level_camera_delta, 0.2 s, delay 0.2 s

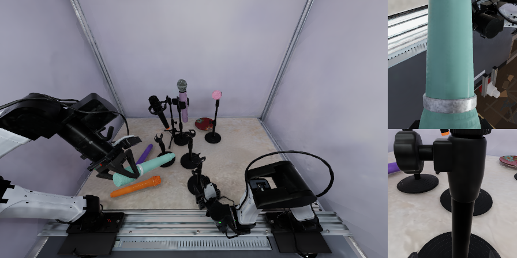R 28 599 307, -44 12 89, 90 -3 44, 57. L -180 342 198, 59 78 -23, 78 -62 -10, 44. Camera 662, 0 65 76, 100 0 0

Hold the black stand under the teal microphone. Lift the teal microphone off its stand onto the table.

R540484480503504503501 L464551527505489517456
